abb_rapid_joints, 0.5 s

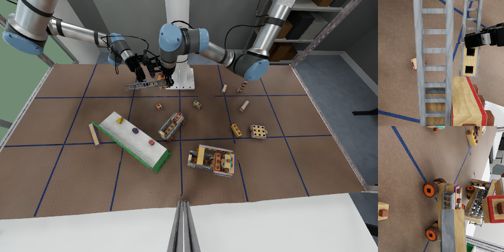R joints -10 -101 122 -21 32 -65, 278 -222 219, 74 48 -47, 29 39 87, 24. L joints -31 -152 -98 -65 -133 -1, 308 -80 292, -34 -18 -92, -87 -32 38, 63. Camera 857 1 809, -41 7 -91, 6 100 5
T_ROB_R: MoveAbsJ [-9.9,-101.3,122.1,-20.9,32.0,-65.0], vmax, fine, tool0;
T_ROB_R: g_MoveTo 24.0;
T_ROB_L: MoveAbsJ [-30.7,-152.0,-98.2,-65.4,-133.0,-0.7], vmax, fine, tool0;
T_ROB_L: g_MoveTo 62.6;

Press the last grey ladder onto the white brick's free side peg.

T_ROB_R: MoveAbsJ [-10.2,-100.5,122.2,-19.7,32.2,-67.8], vmax, fine, tool0;
T_ROB_R: g_MoveTo 0.4;
T_ROB_L: g_MoveTo 22.9;
